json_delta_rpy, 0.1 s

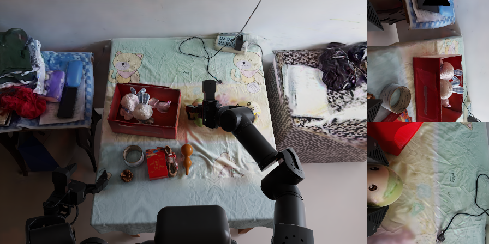R 660 -81 32, 55 19 -82, 8 -98 -17, 69. L 370 332 134, 76 -25 -60, -29 -96 3, 108. Camera -3 18 1280, 43 -2 -90, -4 -100 1

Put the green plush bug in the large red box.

{"right": {"grip": 0.54}}
